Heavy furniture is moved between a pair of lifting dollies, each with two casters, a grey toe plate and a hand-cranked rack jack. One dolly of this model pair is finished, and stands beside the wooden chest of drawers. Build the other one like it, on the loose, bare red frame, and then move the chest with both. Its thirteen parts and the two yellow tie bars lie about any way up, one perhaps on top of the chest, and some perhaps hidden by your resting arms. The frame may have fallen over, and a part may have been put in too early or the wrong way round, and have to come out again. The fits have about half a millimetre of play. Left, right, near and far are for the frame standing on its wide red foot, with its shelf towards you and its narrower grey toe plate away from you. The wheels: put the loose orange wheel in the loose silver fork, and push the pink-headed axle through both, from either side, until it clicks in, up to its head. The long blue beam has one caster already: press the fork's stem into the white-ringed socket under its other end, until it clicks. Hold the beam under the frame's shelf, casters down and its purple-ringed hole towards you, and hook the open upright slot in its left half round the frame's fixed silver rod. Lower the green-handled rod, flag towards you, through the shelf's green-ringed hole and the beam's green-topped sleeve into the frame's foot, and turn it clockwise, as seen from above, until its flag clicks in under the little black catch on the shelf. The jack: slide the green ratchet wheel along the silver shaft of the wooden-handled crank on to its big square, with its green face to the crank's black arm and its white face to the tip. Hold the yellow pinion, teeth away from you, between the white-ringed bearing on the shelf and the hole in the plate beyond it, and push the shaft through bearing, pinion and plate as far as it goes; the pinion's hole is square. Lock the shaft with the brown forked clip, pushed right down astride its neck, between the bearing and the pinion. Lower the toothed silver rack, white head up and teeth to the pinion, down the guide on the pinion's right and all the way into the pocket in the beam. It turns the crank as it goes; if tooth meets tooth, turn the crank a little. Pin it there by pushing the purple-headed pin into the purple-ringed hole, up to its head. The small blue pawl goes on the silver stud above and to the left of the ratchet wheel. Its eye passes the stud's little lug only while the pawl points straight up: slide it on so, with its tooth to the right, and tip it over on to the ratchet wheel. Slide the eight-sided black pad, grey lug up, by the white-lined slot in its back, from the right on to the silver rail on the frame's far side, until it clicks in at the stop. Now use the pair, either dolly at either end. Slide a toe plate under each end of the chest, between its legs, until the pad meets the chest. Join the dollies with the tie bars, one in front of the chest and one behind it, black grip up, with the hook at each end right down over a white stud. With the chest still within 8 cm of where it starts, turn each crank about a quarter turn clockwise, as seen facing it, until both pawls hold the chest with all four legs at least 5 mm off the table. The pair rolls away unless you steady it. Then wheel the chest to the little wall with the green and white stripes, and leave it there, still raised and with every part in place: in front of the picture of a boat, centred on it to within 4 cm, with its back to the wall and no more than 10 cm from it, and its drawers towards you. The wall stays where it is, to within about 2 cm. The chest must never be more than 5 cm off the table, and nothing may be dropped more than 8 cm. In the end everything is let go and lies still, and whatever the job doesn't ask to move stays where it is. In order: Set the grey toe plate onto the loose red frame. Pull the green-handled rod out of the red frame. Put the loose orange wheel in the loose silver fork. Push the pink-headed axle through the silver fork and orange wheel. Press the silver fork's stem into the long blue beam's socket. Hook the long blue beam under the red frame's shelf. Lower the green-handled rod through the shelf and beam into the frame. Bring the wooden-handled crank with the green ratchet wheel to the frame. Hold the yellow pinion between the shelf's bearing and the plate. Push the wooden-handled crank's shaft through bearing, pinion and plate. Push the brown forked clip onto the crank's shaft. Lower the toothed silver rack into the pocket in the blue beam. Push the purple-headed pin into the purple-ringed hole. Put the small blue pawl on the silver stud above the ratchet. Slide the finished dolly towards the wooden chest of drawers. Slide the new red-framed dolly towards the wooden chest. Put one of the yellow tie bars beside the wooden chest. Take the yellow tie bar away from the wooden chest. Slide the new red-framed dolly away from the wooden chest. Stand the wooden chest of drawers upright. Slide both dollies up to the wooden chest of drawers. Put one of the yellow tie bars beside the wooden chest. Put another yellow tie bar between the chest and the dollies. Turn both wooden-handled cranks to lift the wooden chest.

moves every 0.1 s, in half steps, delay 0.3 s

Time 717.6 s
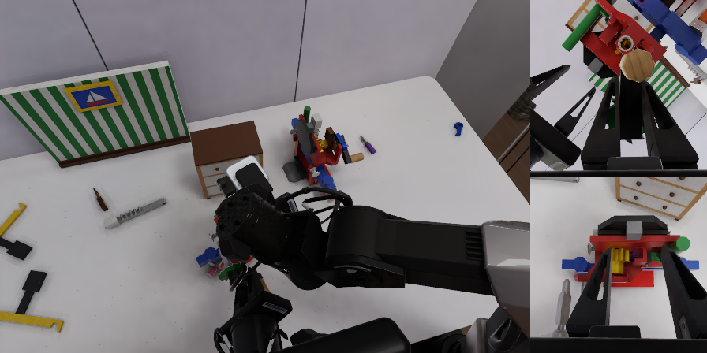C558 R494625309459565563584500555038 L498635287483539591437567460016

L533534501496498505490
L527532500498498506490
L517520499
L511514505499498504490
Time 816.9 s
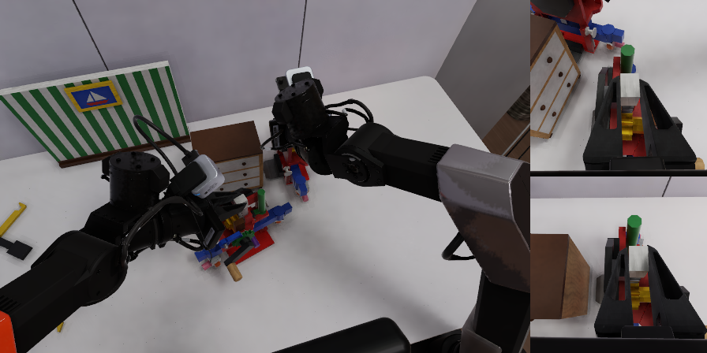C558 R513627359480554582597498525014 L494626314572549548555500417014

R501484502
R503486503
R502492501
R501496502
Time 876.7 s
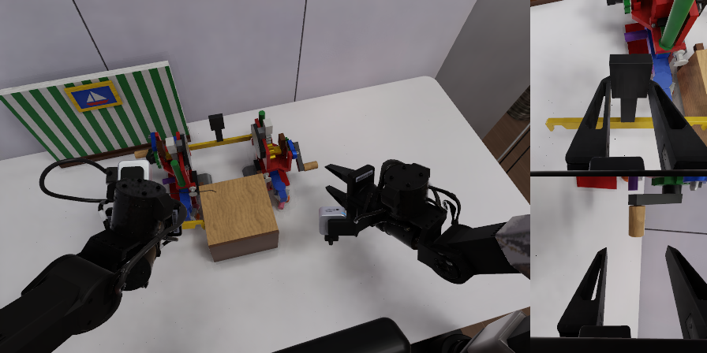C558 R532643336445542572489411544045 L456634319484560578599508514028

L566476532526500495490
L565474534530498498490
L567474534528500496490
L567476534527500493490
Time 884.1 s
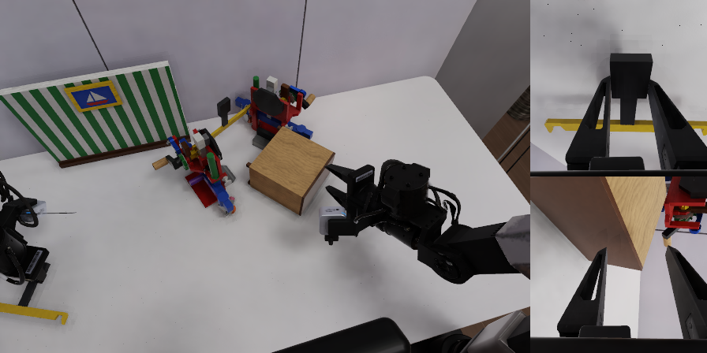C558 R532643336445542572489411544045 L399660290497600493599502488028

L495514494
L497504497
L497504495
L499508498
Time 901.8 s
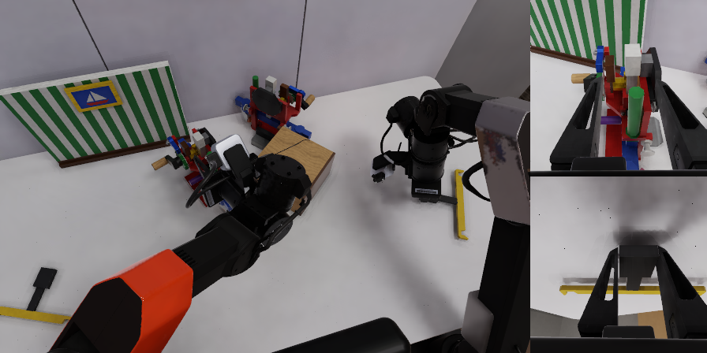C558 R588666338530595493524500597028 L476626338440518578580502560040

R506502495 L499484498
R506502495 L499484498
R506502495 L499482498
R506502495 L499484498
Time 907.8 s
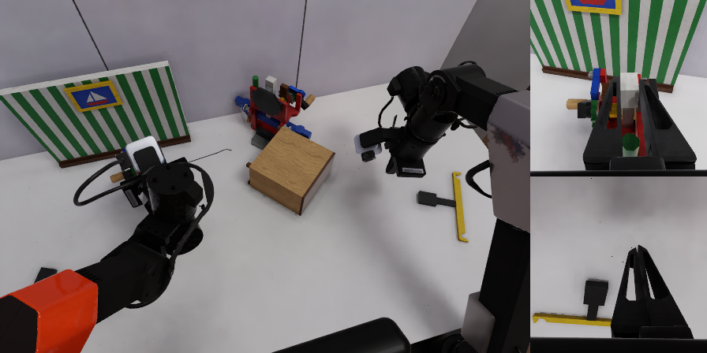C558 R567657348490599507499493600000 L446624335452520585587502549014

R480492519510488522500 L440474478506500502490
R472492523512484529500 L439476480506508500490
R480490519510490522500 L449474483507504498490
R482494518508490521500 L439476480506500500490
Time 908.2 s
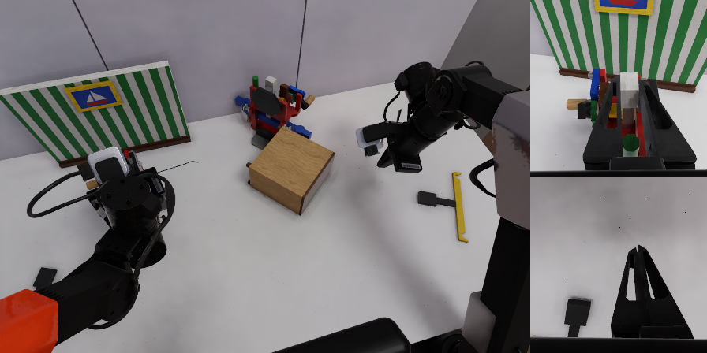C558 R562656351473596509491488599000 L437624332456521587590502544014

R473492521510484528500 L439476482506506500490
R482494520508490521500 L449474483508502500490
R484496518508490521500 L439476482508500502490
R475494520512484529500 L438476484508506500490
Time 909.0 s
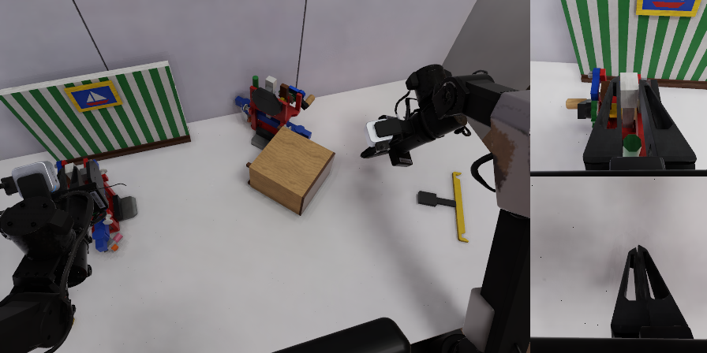C558 R555658358442581510481475595000 L416624326464521591593501537014

R479490515510488522500 L473496492505496504490
R467486513512482531500 L496510501
R462486516514482531500 L501514502
R463488512511484526500 L501512502
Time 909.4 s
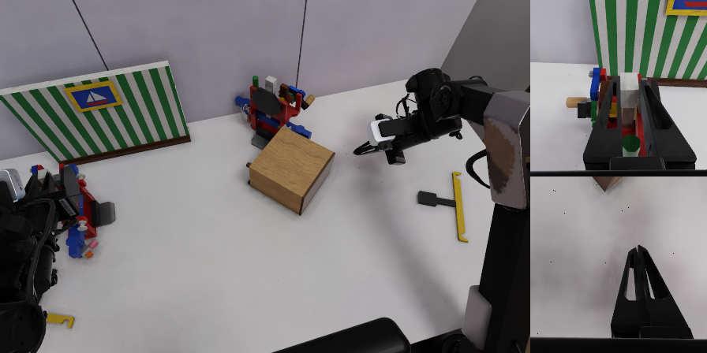C558 R550657360428569508478467592000 L408624324467521592594500534014

R466486509510486522500 L501508502
R471484508509488517500 L501506502
R472484504509490513500
R474482503509492511500
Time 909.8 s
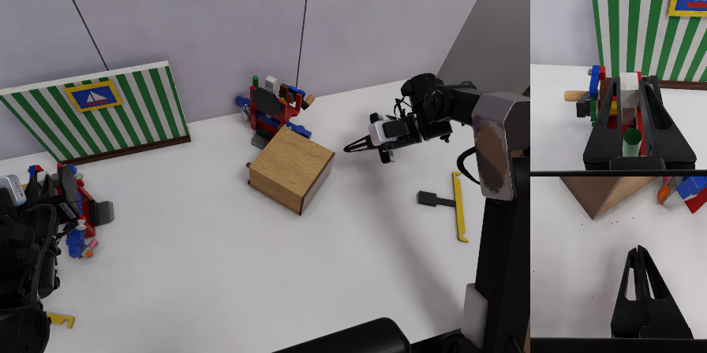C558 R545657362417555504476458588000 L408625324467518593594500534014

R474482503509492511500
R475482501509490511500
R475484501507490511500
R479484500506492508500
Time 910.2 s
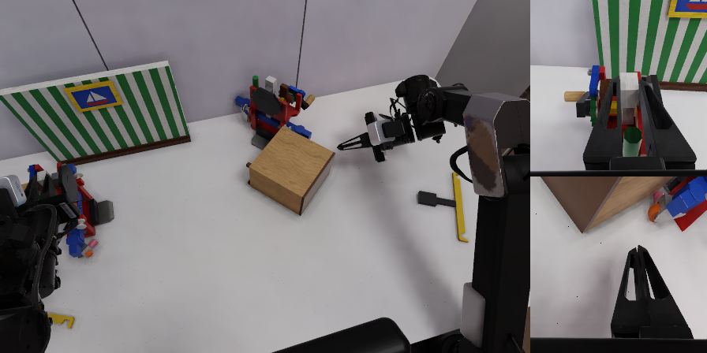C558 R541656363412547501476453585000 L408625324467517593594500534014

R485486500505496504500
R489484501506498502500
R492484500506498502500
R492484500506498502500
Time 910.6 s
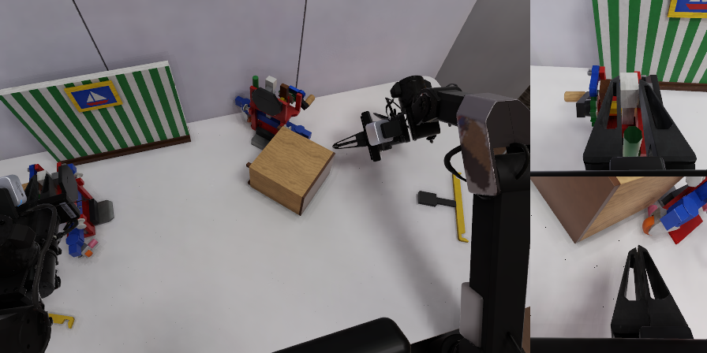C558 R539656363410543498475451583000 L408625324467517593594500534014

R492484498
R492488498
R496490499
R498494499
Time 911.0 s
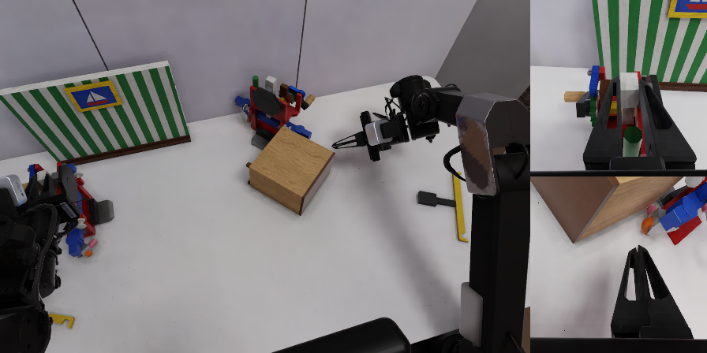C558 R538656363410543499475450583000 L408625324467517593594500534014

hold
hold
hold
hold
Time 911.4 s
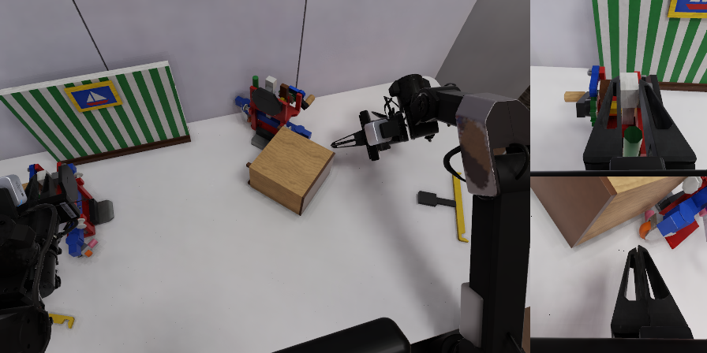C558 R538655363409542499475449582000 L408625324467517593594500534014

hold
L500500500500500500514
L500500500500500500506
hold
L500494500
L500494500
L501496498
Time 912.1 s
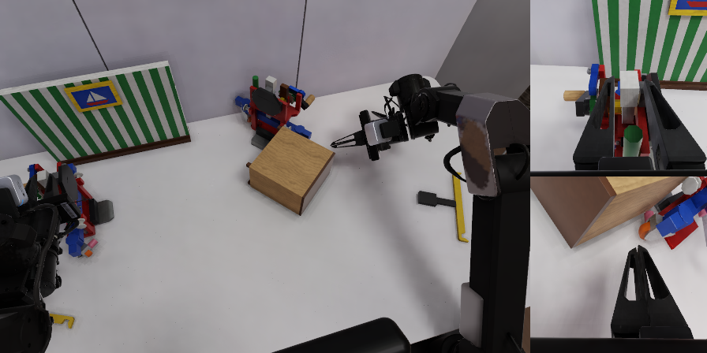C558 R538655363409542499475449582000 L408626324467518593594500534020

hold
L507492483
L513488469
L522484446
L526482435
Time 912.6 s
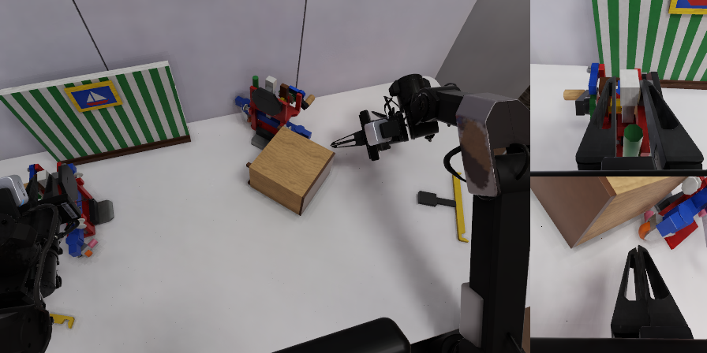C558 R538655363409542499475449582000 L408626324466518592594500534020

L535478439500508506480
L543472448498512514480
L549472469497518524492
L553472482496524528500
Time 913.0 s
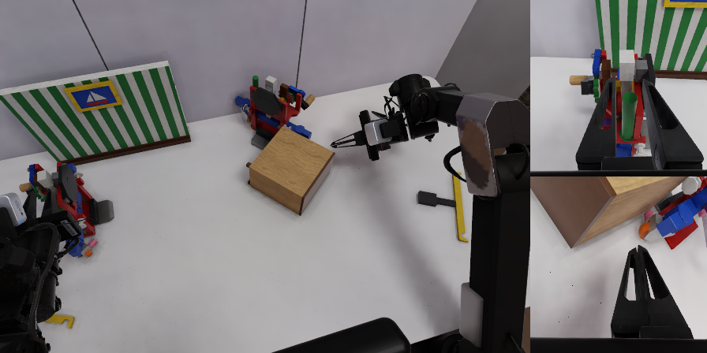C558 R538655363409542499475449582000 L413623314467518593594502533009

L554480493496524528500
L554486495496524528500
L554492499495524530500
L556494500495524530500
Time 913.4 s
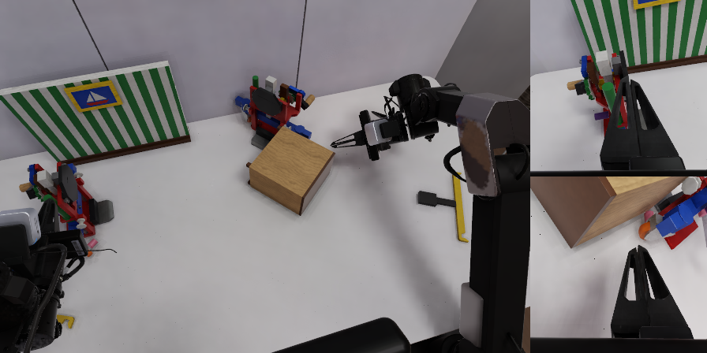C558 R538655363409542499475449582000 L422620309477517596596522519000

L559500505496526528500
L560502507498526529500
L560506509498524529500
L561510512498526529500
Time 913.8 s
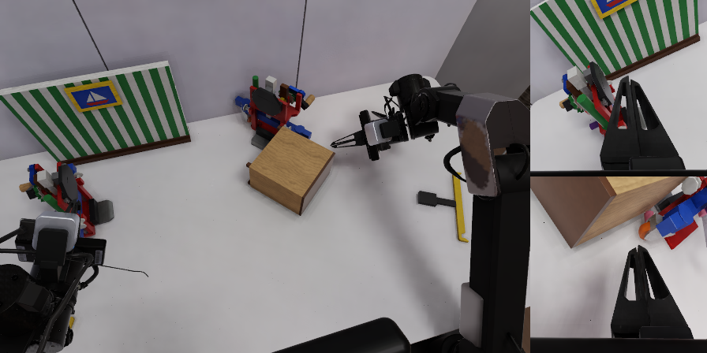C558 R538655363409542499475449582000 L433619309489517598590543502000

L565512513498526529500
L564514515500526529500
L569518514500526527500
L568522516500526527500
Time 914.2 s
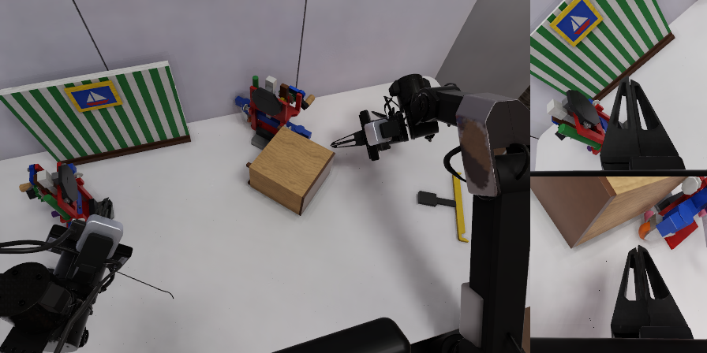C558 R538655363409542499475449582000 L444620311502518598578561487000

L573526515500526529500
L573528515502526530500
L575530516502526528500
L575532516503526526500
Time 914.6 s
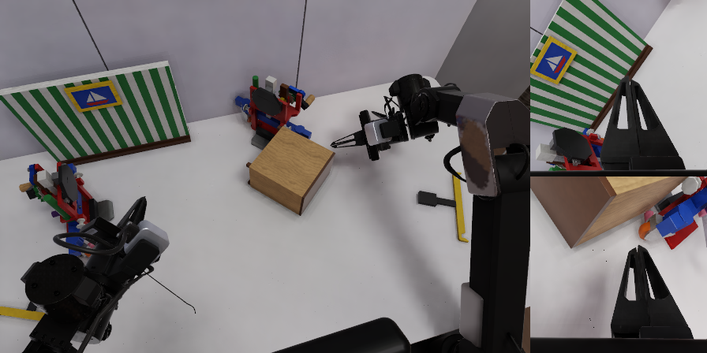C558 R538655363409542499475449582000 L457624313516519597560576475000

L551522511499516516500
L549526510499516516500
L559528511504520522500
L550524508502516515500
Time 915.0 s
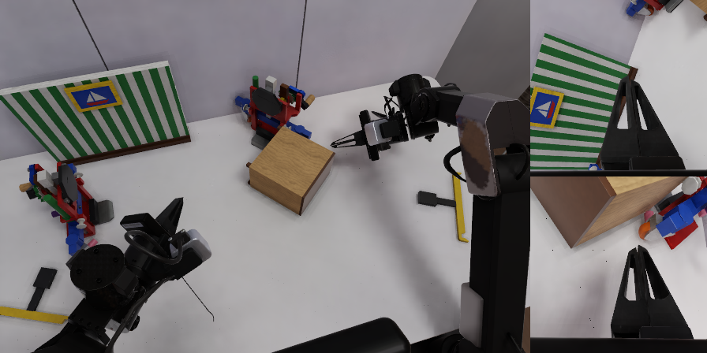C558 R538655363409542499475449582000 L470629316527522594542585468000

L554532508499516516500
L562532508504520522500
L557526506503518518500
L554536508501518517500
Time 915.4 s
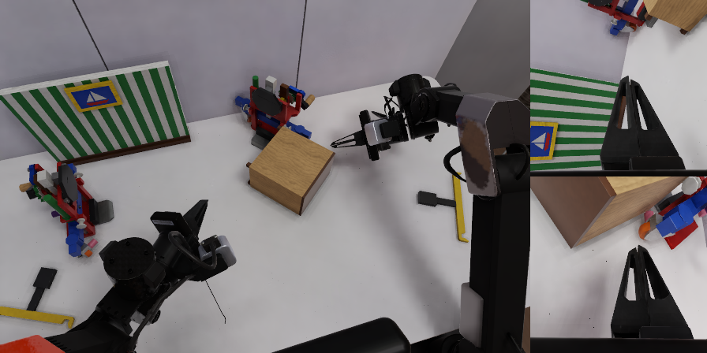C558 R538655363409542499475449582000 L479633317534524591527590466000

L562536508503520520500
L557534504501518517500
L557538504501518517500
L562542504504520520500
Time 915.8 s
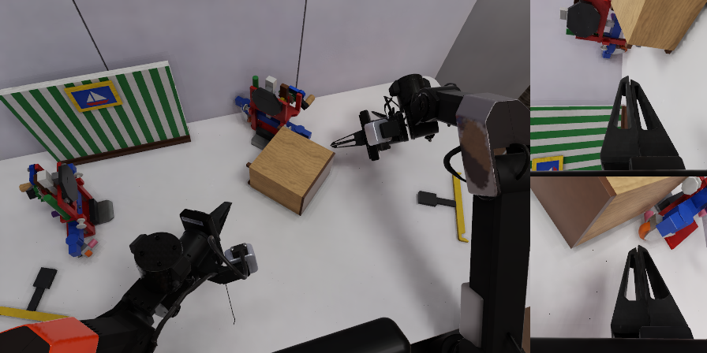C558 R538655363409542499475449582000 L490638319542527587510594467000

L558540502503518518500
L553542503501516517500
L548534506502514515500
L544530505501512511500
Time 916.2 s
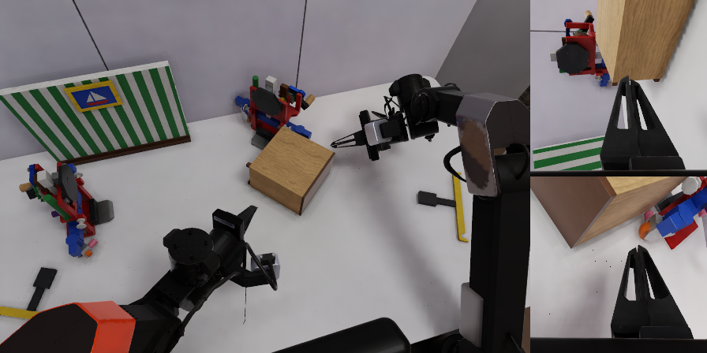C558 R538655363409542499475449582000 L501645319548530582494595469000

L537528503501510511500
L525520501500508506500
L517514507
L513510514
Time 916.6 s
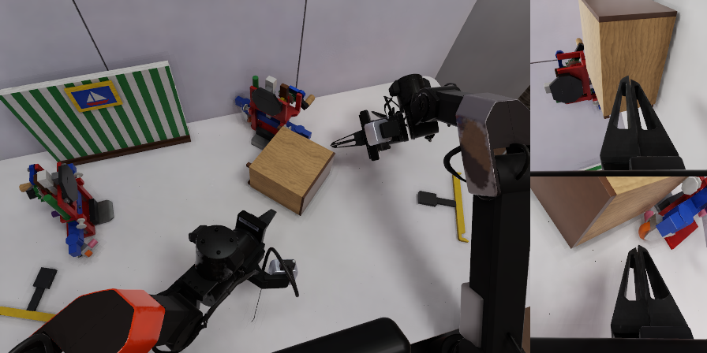C558 R538655363409542499475449582000 L508650320552533579483594472000

L512508516
L511508514
L509510513
L509510513499500502500
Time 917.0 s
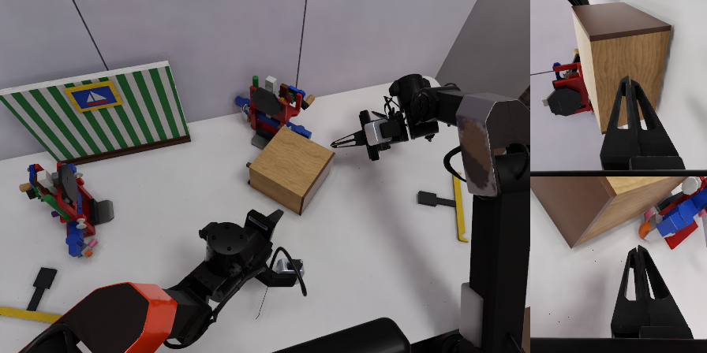C558 R538655363409542499475449582000 L511652322553533578482594472000

L509510513
L506506508
L503504503
hold
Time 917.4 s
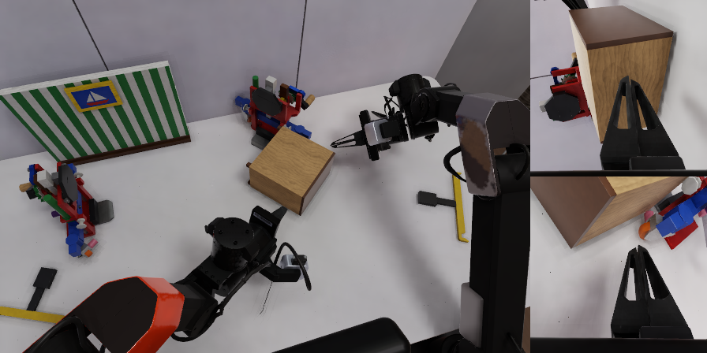C558 R538655363409542499475449582000 L513653324553534578481594472000

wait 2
R495498494 L503500505
R491496489 L505500510
R483496480 L508500517501498502500
R482496478501500498500 L509502519
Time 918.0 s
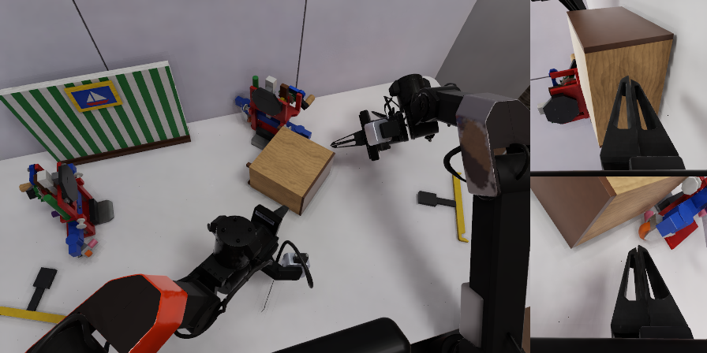C558 R538655363409542499475449582000 L513653325553534578481594472000

R486496483 L506502514
R489496486 L505502510
R491498489 L503500509
R491500487 L503500509
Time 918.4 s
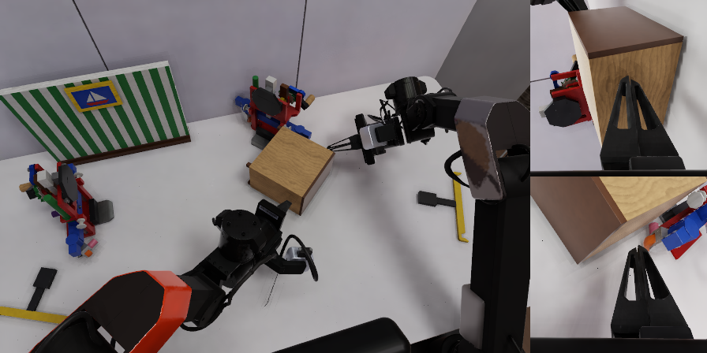C558 R534654359409542498475449582000 L515653328552534578480594472000

R493500489 L504502507
R495500490 L504502507
R492500485 L506502508
R489500480 L505502510
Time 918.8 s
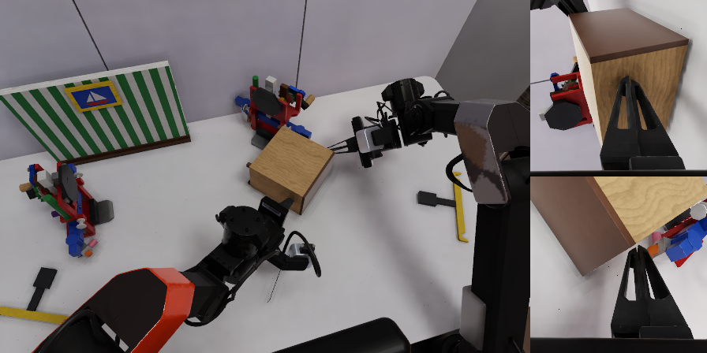C558 R533654358410543500475448582000 L516653329552534578480594472000

R489500480 L503504509
R487500480493498502500 L502504507
R485500479493496502500 L502504507
R486500477493494502500 L500504506
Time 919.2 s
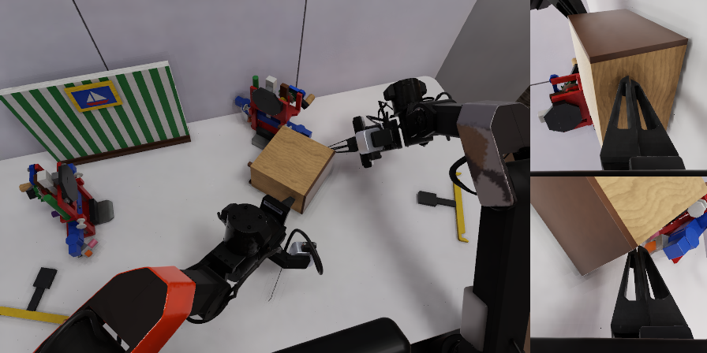C558 R534654359410544503476446581000 L517653329552535578480594472000

R486502477493494502500 L500504506
R486500477493494502500 L500504506
R485500479493494502500 L501504504
R486500477493494502500 L501504504
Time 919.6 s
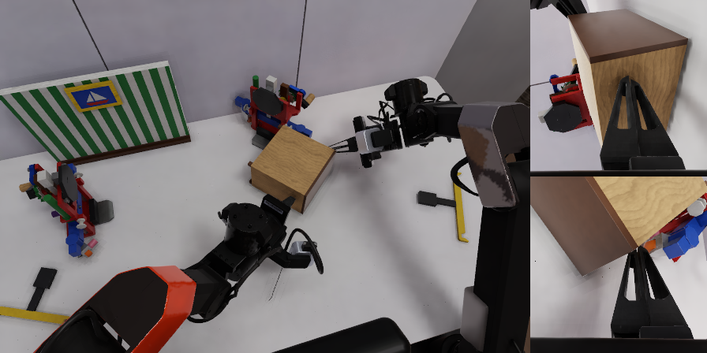C558 R534654359410544504477446581000 L517653330552535578480594472000

R480500469493494502500 L503504505
R476500462493494502500 L505504504
R473496463489496503500 L502496507497498495500
R470490466482496505500 L497490510494496492500
R465486469479494506500 L495486511493496488500
R463482470479494506500 L492480514494494486500
R462480472477496506500 L487474517494492484500
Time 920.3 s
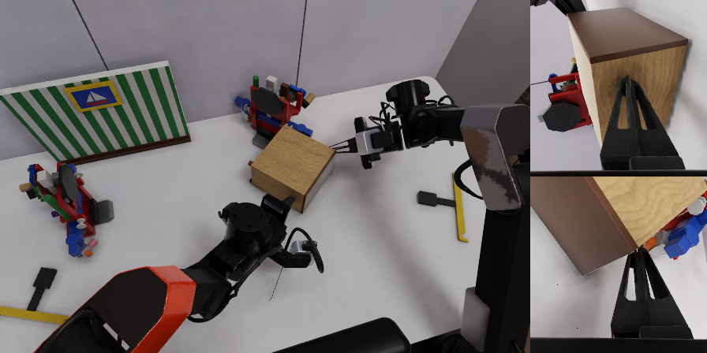C558 R534653359411545507480448583000 L517653329552536578481593469000

R462480472475496505500 L486466519497490482500
R464480466475498505500 L483460514497492482500
R465480463475498505500 L483456509496492480500
R471484452480496504500 L482454505499492483500
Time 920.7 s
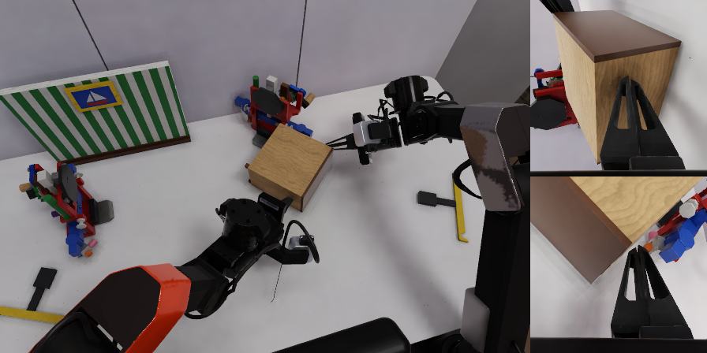C558 R532650359410544506484456589000 L515654330552539576489591460000

R474490446484496504500 L488454499504496487500
R477496451489494503500 L496456501507498490500
R476496453491492503500 L495456503510498488500
R478498454489492503500 L497456503510498488500
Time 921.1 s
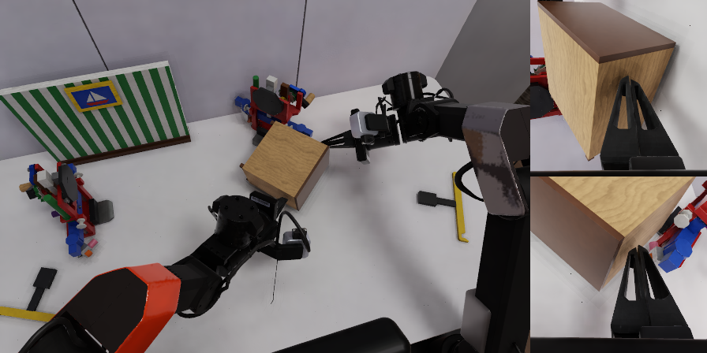C558 R530647357410543506490465593000 L512653328552542574495588453000

R476498453489492503500 L498454501510500488500
R477498458489492503500 L501454504510500488500
R477500458491492503500 L501452504510500488500
R478500456491492503500 L499452502512500489500
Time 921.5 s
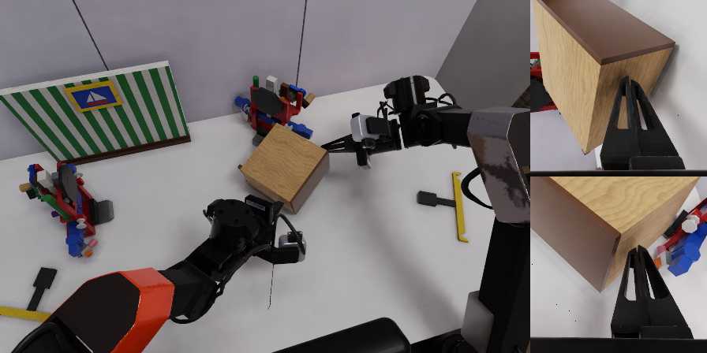C558 R530646354410543506491467594000 L511653326552543574497587451000

R478500456489492501500 L499452502512500489500
R478500462491492502500 L502452507512500489500
R479502467491492502500 L505452510512500489500
R480504469491490502500 L507454512512498489500
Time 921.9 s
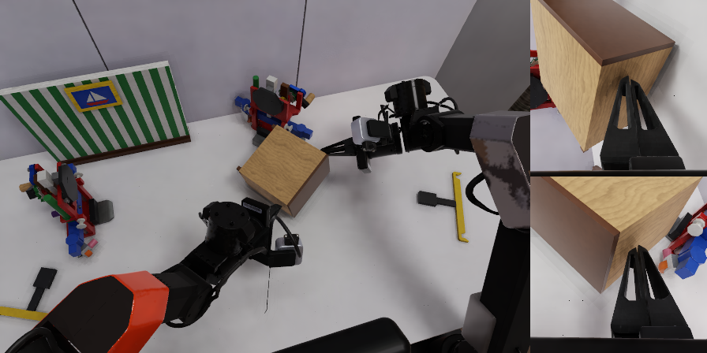C558 R530646351410542506492468594000 L509653324553543573497587450000

R480504469491490502500 L507456511513500491500
R479504471491490503500 L507456512513500491500
R479504471493490504500 L507454512513500491500
R479504471493490504500 L507456512513500491500
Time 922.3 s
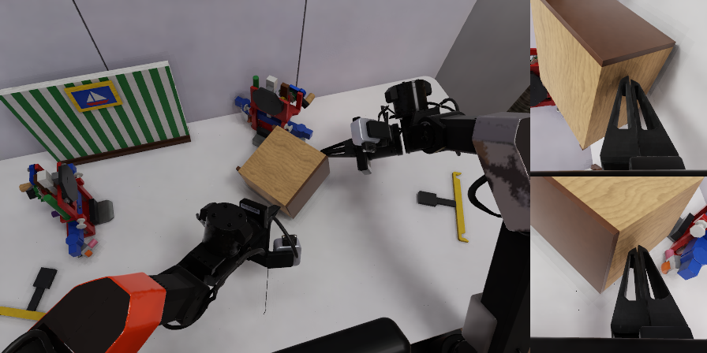C558 R530646351410543507492469595000 L509653324553543573498587450000

R479504471493490502500 L507456512513500491500
R479504471491490502500 L507456512513500491500
R484500476490488505500 L506444508516500488500
R490498485488486507500 L505434504519500487500
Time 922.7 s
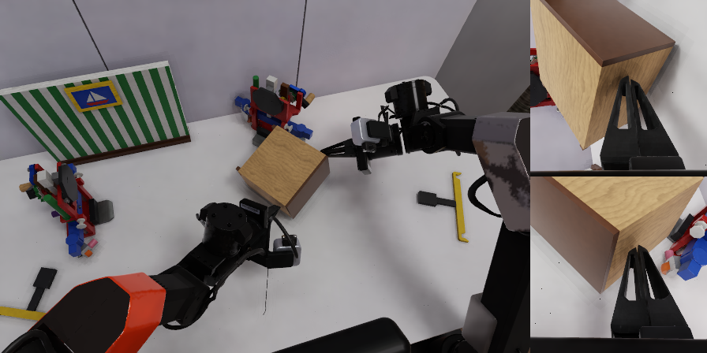C558 R530645351410542507492468594000 L509653324553543573498587450000

R488498476488488505500 L500434500517500486500
R484504468487494502500 L497442497513500485500
R481500457489496503500 L492456493508502488500
R479496452491496503500 L488468490505504489500
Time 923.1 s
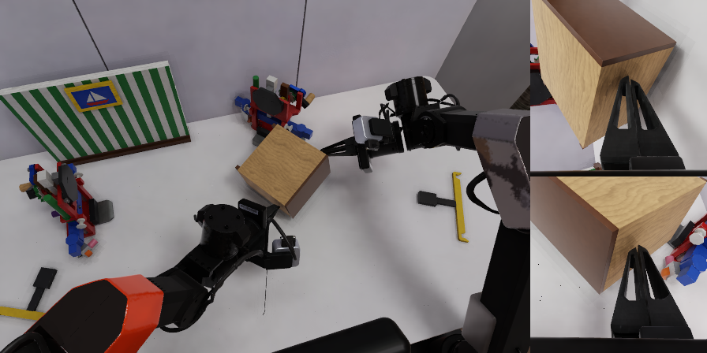C558 R530644350409541502489470595000 L509649324554539575500588453000

R474488448493496504500 L483470489505502491500
R470486445493494502500 L479470486505502491500
R466486444495494503500 L476470482503504490500
R465484444493496504500 L474468484503506490500
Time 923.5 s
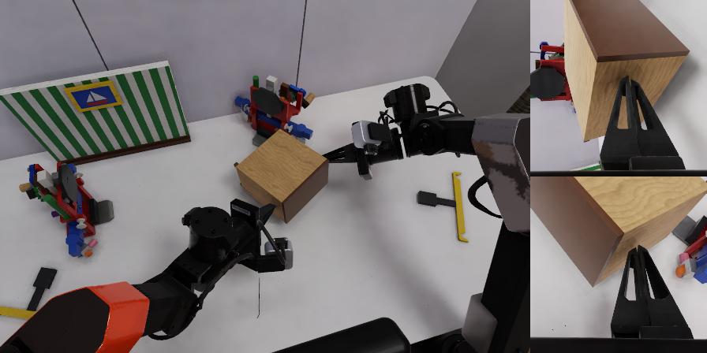C558 R529646346409541502492475597000 L505646322556537574503588453000

R460486444493496504500 L466470488501506490500
R458486446494494505500 L464470489501506490500
R451486446494494505500 L459472490501506490500
R450486450494496505500 L459474490502506492500
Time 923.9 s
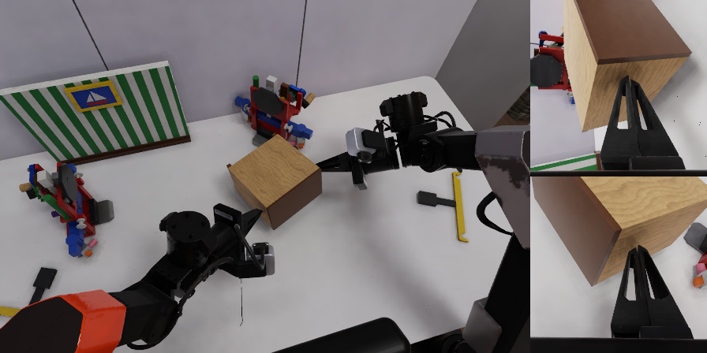C558 R525644340409541504495480598000 L499645318559537572505587451000

R448484451495496503500 L458478494500506492500
R447484455495494503500 L460478494500508492500
R447482459494494505500 L461478497500506492500
R448484464496496505500 L468478497500506492500
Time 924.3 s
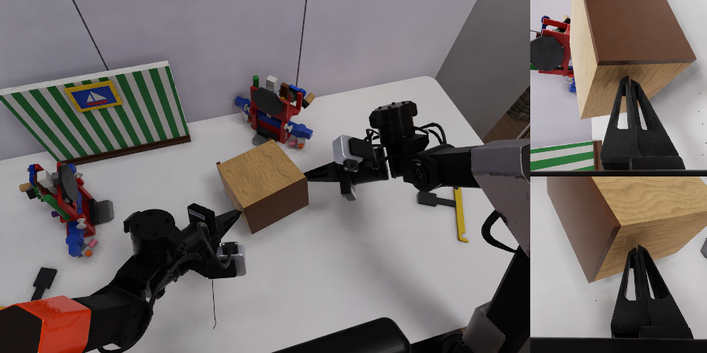C558 R518644334409541505498485599000 L489643317562537569508585448000

R453486467496496505500 L471480498500508494500
R457484469496496505500 L476482497500508494500
R469488476499494504500 L492482498502506494500
R472488481499494504500 L496480499502506494500
